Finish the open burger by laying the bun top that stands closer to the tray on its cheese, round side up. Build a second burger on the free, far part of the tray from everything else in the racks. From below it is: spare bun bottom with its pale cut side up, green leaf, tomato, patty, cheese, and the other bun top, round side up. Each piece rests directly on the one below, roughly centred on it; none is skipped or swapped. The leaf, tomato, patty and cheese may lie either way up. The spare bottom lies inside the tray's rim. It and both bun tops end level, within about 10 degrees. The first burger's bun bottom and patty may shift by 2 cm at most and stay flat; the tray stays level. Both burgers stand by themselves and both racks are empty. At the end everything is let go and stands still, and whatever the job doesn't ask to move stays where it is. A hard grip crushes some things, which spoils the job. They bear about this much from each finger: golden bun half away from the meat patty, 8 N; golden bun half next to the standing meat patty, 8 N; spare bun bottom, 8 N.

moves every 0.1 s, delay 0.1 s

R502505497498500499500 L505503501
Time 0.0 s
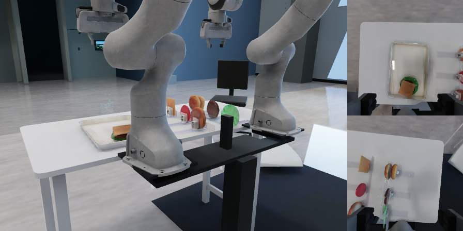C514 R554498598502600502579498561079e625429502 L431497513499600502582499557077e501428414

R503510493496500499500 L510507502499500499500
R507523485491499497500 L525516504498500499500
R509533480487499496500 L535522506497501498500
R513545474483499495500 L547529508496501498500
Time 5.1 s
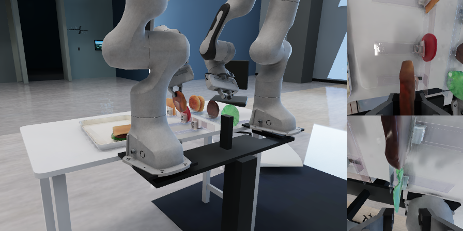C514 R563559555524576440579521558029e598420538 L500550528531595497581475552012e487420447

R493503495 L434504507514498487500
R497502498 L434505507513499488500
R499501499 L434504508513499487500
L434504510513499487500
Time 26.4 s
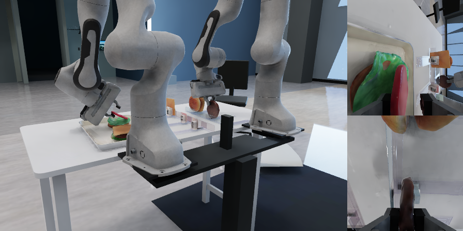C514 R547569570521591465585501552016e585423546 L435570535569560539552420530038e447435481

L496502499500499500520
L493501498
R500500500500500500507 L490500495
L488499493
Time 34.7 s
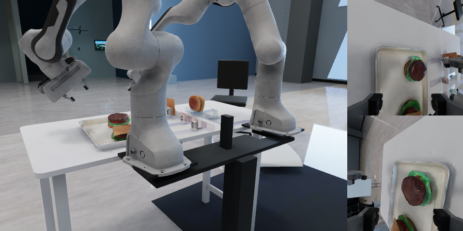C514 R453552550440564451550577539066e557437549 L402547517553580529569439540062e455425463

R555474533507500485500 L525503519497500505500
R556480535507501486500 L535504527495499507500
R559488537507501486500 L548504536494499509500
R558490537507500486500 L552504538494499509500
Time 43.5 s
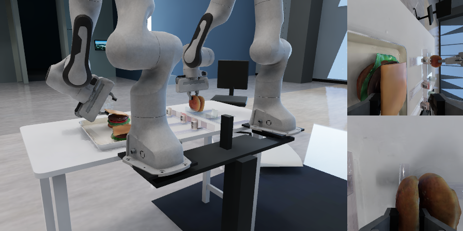C514 R526567597510599490585497553017e578427554 L429563532573554542547416527059e445434475

L488487493
L486479491
L484474490499500502500
L474474484497500505500
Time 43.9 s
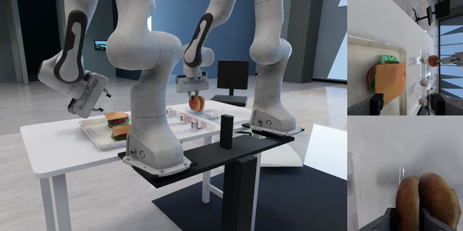C514 R526567597510599490585497553017e578427554 L423558529573555542547416527059e446432472

L467475480496500507500
L457475474495500508500
L452474471494500509500
L453474472493500510500
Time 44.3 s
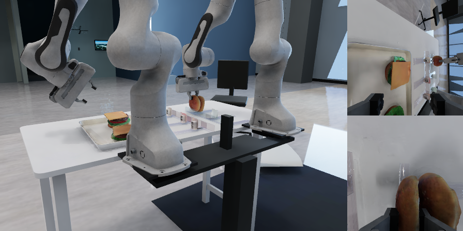C514 R526567597510599490585497553017e578427554 L408547520566565538556424532059e449428465

L457475475494500509500
L469483482496500507500
L477488486497500505500
L489494493498500503500
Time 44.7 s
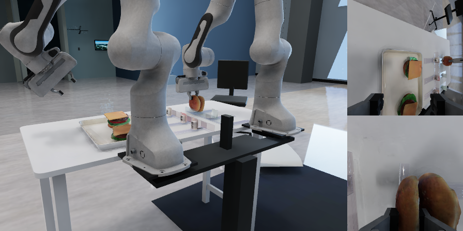C514 R526567597510599490585497553017e578427554 L391539510558575533565433537059e450426460

L493494496
L497497498
hold
hold
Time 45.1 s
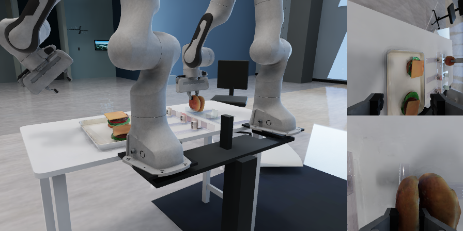C514 R526567597510599490585497553017e578427554 L388537509556576532566435538059e450426460

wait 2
R500493500
R500486500
R500466500
R501453500
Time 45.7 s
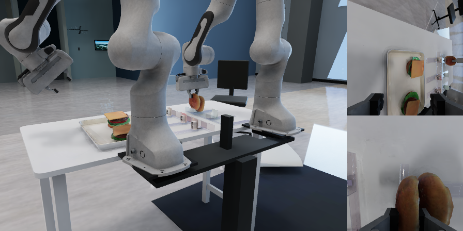C514 R526563597509599490585497553017e581426551 L388537509556576532566435538059e450426460

R495448491498499502500
R489454482496498504500
R476466465493496508500
R468471455491495510500
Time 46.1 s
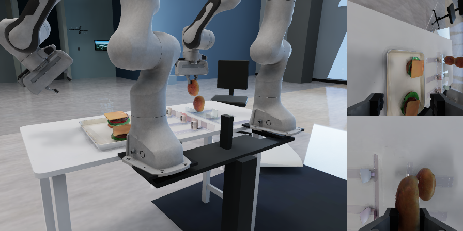C514 R523544592505599487584503555017e593421539 L388537509556576532566435538059e450426460

R463475447490494512500
R463478446490494512500
R463483446490495512500
R462488445490495512500
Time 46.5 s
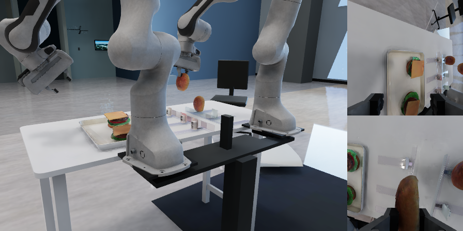C514 R508533570490596473576525560017e598420533 L388537509556576532566435538059e450426460

R461494445490494512500
R460497446490495512500
R459502446490495511500
R458503445491495511500
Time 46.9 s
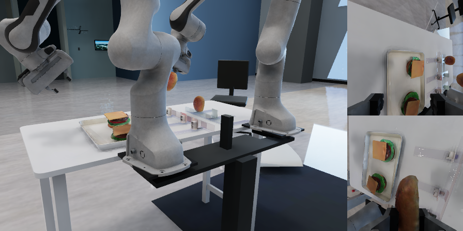C514 R492530547477588459565545561017e595421532 L388537509556576532566435538059e450426460

R459504445491495511500
R459505445491495512500
R459508446491495512500
R458511446491496511500
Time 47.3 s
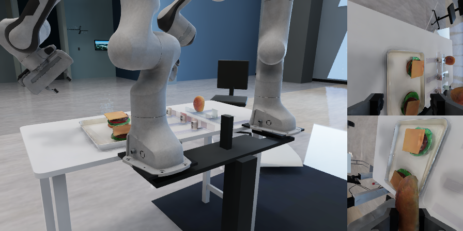C514 R476532523468577445551563559017e584423533 L388537509556576532566435538059e450426460

R459515446491496510500
R460518447491495511500
R463525452492496510500
R465531456493497509500
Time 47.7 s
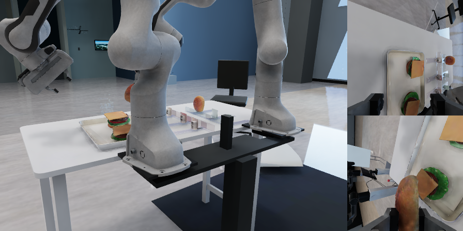C514 R463537503462566435538575554017e569428534 L388537509556576532566435538059e450426460

R475531470496498506500
R484527481498499504500
R492516493
R495510495
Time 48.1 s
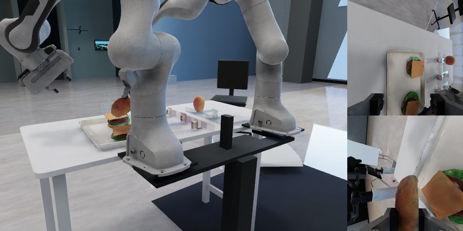C514 R452549490459557429529582549017e552438535 L388537509556576532566435538059e450426460

R497506498
R498503499
hold
hold
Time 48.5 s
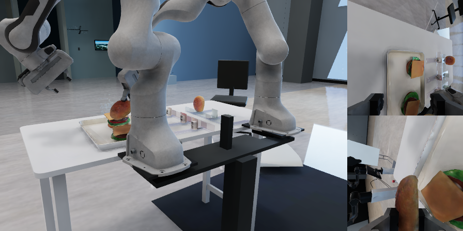C514 R452551489458557429528582549017e550440535 L388537509556576532566435538059e450426460

hold
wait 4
R500508500
R500516500
R500523500
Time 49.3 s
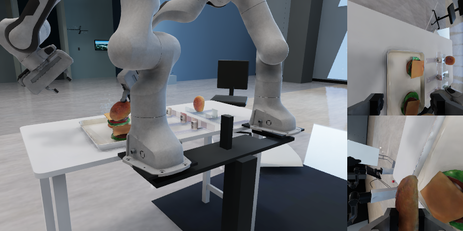C514 R452553489459557429528582549017e549441535 L388537509556576532566435538059e450426460

R499523500499500500500
R499515499
R500509499
R500502500500500501528
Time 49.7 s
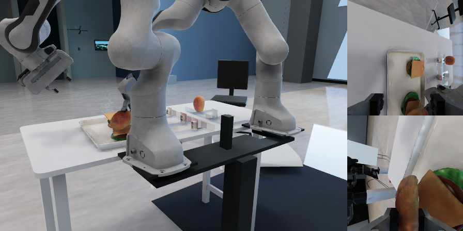C514 R452561489459557429529582549017e544445536 L388537509556576532566435538059e450426460

R500500500500500500528
R500500500500500500540
R500500500500500500532
R500500500500499500523
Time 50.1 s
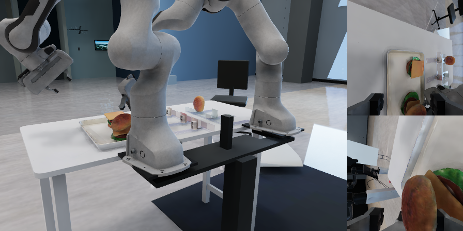C514 R452562489458557429528582549065e544445536 L388537509556576532566435538059e450426460

hold
hold
hold
hold
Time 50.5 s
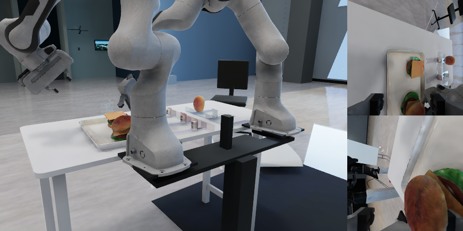C514 R452562489459557429528582549077e544446536 L388537509556576532566435538059e450426460

R502500504
R505500509
R509498515
R512494518
R513482519
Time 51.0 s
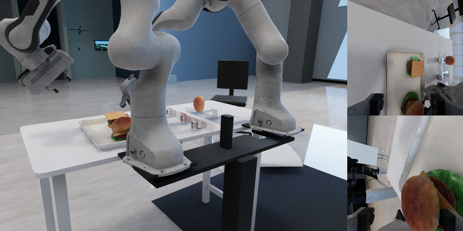C514 R453562493459557428528582549077e546444538 L388537509556576532566435538059e450426460

R513474518
R523474530503503496500
R532482541506505492500
R542490551508505490500
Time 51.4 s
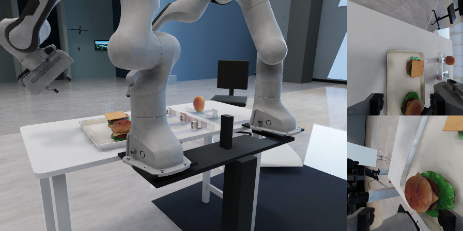C514 R460553504459560431532580550077e555436539 L388537509556576532566435538059e450426460

R542492553507505490500
R543496555507506489500
R543498554507506490500
R542498554507505490500
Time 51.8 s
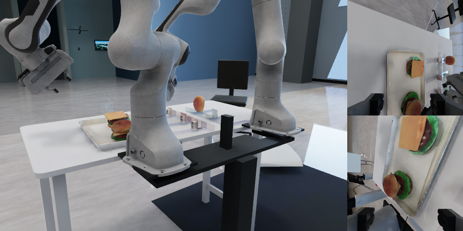C514 R474551523462571441546570554077e568428539 L388537509556576532566435538059e450426460

R543498554507505491500
R543499554507505491500
R542500553506505491500
R542500553506505490500
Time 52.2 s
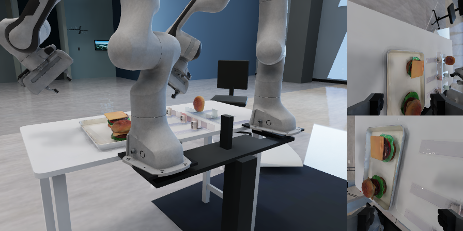C514 R493551549468582453561556556077e580424539 L388537509556576532566435538059e450426460

R542500554506505491500
R543500554507505491463
R542501553507505491463
R541502554507505491478
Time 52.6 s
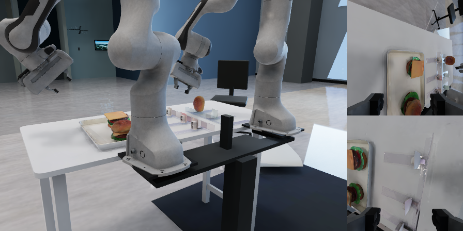C514 R510552572476590463572542556052e587422541 L388537509556576532566435538059e450426460

R541503554506505491500
R541505551506504491510
R538507549505504491500
R527509538504503493500
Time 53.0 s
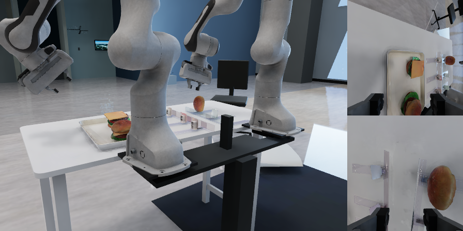C514 R527553594486595473580527553042e590422545 L388537509556576532566435538059e450426460

R519509528503502495500
R510507514502501498500
R507506509
R503503504
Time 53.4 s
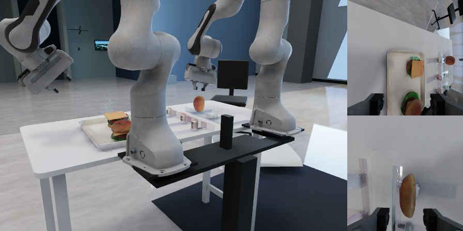C514 R535556605491597477583520551041e588423550 L388537509556576532566435538059e450426460

R501502501
hold
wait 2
R499505498500501500500
R499511497
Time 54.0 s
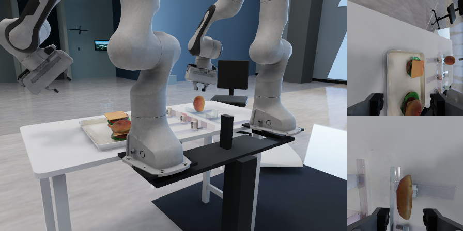C514 R535557606490597477583520551041e588424550 L388537509556576532566435538059e450426460

R498521494501502499500
R497526493
R497523494
R497516497
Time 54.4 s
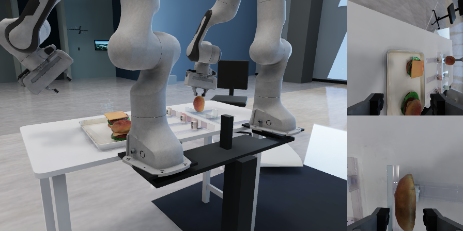C514 R534565603491597478585519550041e583426554 L388537509556576532566435538059e450426460

R498508499500500501490
R499505499500500501490
R500502500500500500492
R500501500500500500495
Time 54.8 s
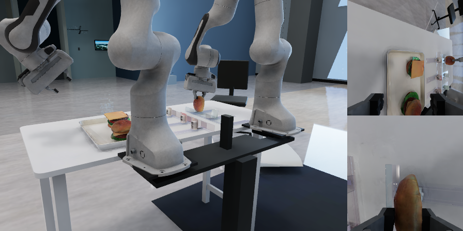C514 R534569602490597478585520550028e580427556 L388537509556576532566435538059e450426460

R500500500500500500495
hold
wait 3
R500494500
R500488500
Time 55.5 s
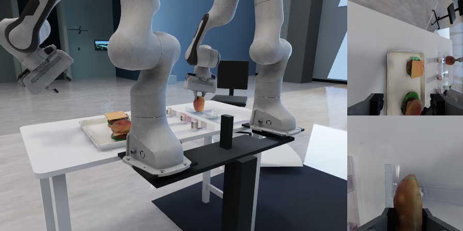C514 R534569602490597478585520550022e581427556 L388537509556576532566435538059e450426460

R500469500
R502455499
R496452494499499501500
R489459490498499502500
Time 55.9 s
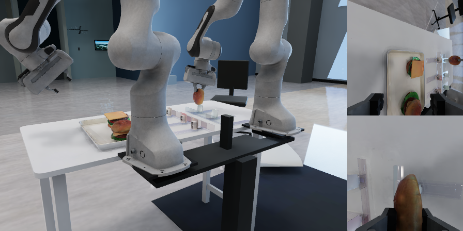C514 R533558603490597478585520550022e587424550 L388537509556576532566435538059e450426460

R471478479496498506500
R457488471494497510500
R447496464492496512500
R446498465492496512500
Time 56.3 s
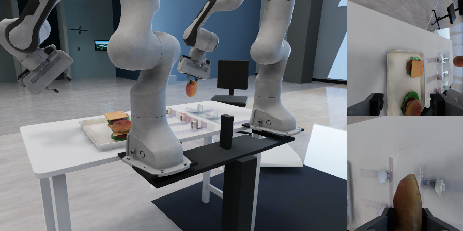C514 R520546593481594471580532551022e592422543 L388537509556576532566435538059e450426460

R445498466492496512500
R445498464493496512500
R445499465494496512500
R444500465494497512500
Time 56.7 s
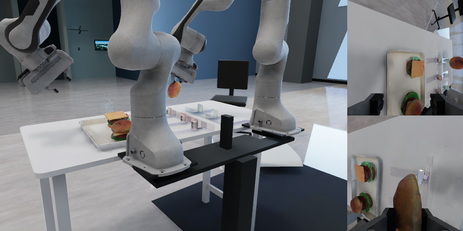C514 R498545577468586460570550551022e583423544 L388537509556576532566435538059e450426460

R444502465493497511500
R445501465493497511500
R445501466494497511500
R445501466494497511500
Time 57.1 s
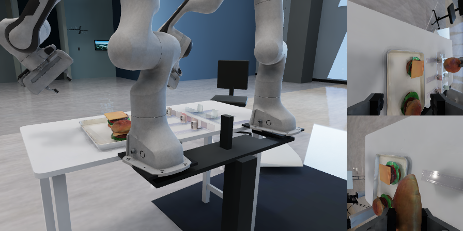C514 R475545562457575451558565549022e572428547 L388537509556576532566435538059e450426460

R444503465494496510500
R444503465494496510500
R447504468494497510500
R450505469495498510500
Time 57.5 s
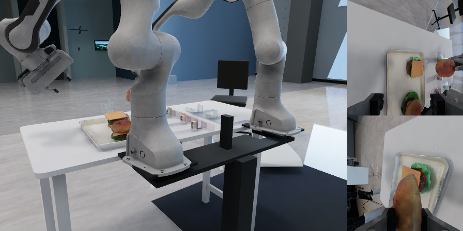C514 R452546547450564442546577545022e560435549 L388537509556576532566435538059e450426460

R462507477497498507500
R472507483498499505500
R484504492499499503500
R490503496
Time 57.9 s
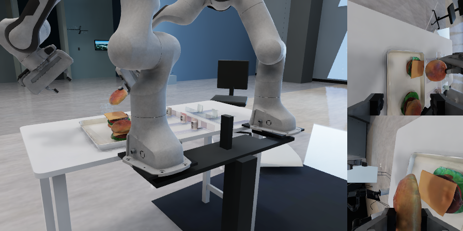C514 R438549538446556437537583542022e550442551 L388537509556576532566435538059e450426460

R496502498
R498501499
hold
hold
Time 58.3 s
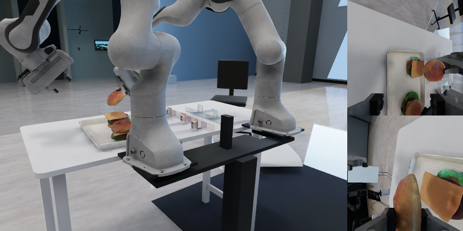C514 R437549537446556437536583542022e549444552 L388537509556576532566435538059e450426460

hold
R499505499
R498511498
R497519498
R496522498499500501500
R497519499
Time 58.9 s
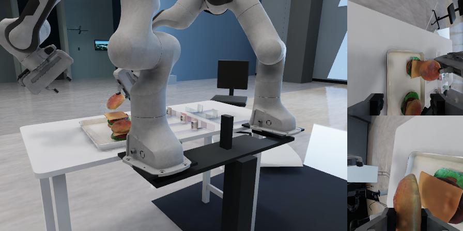C514 R436553537446556437537583542022e547446552 L388537509556576532566435538059e450426460

R498513499
R499506500
R499504499
R500503500500501500526
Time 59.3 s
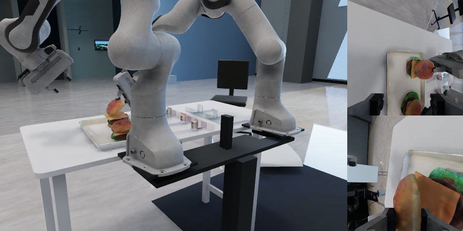C514 R436560536446555436536584541022e544450554 L388537509556576532566435538059e450426460

R499501500500501500526
R499499500500500501540
R500500499500500501529
R501500499500500500519
